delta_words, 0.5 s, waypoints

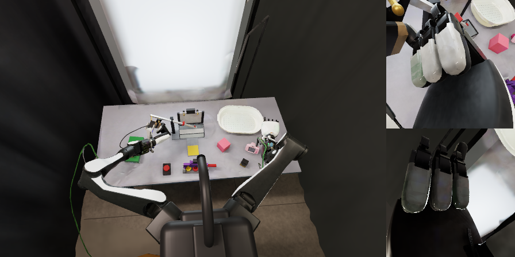R 432 1050 588, -21 81 54, -31 47 -82, 94, tips 29 130 73, 31 13 84, 25 72 2, 41 69 -11, 56 66 -23. L -209 1025 621, -33 45 83, 90 42 12, 39, tips 28 -105 74, 31 -43 82, 11 -76 7, 25 -76 -5, 40 -76 -18. Camera 1219, 1 87 50, 100 -1 0

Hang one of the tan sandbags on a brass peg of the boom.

R right 0 tipaway 0 L right 3 up 1 away 3 tipright 1 close 39
